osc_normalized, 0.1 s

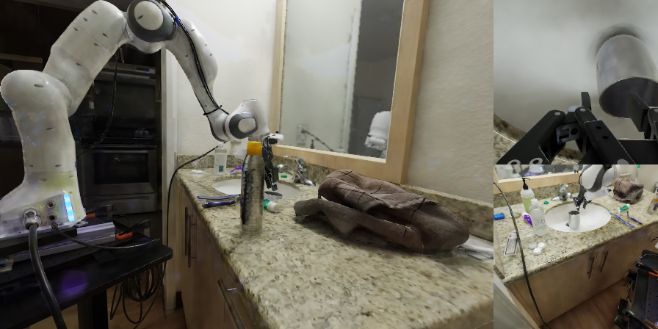R 613 -334 0, 24 -18 -95, 53 85 -3, 43. Camera -213 -811 219, 80 58 -14, 59 -80 4

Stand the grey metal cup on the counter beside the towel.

[0.001, -0.002, -0.005, 0.000, 0.000, 0.000, 0.01]
